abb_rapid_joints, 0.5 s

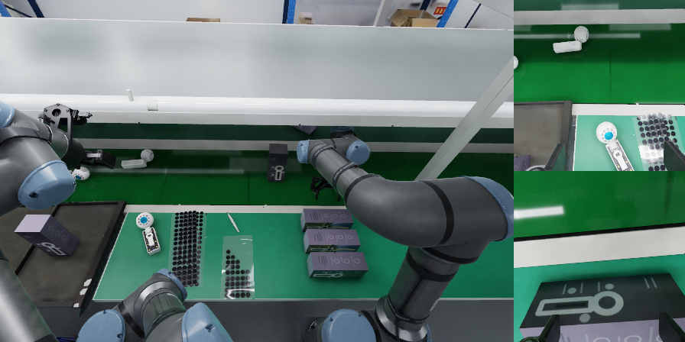R joints -84 -107 -99 -84 94 9, 484 -375 104, -36 3 -93, -8 -100 0, 88. L joints -44 -53 -109 -85 71 41, 372 372 426, 49 3 -87, 3 -100 -2, 87. Camera -96 -56 932, 67 -3 -75, -1 -100 2
T_ROB_R: MoveAbsJ [-84.3,-107.4,-99.3,-84.3,93.6,9.4], vmax, fine, tool0;
T_ROB_R: g_MoveTo 87.6;
T_ROB_L: MoveAbsJ [-43.9,-53.0,-109.2,-85.4,71.1,40.5], vmax, fine, tool0;
T_ROB_L: g_MoveTo 87.1;

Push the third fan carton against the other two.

T_ROB_R: MoveAbsJ [-83.3,-108.3,-98.4,-85.3,92.5,5.9], vmax, fine, tool0;
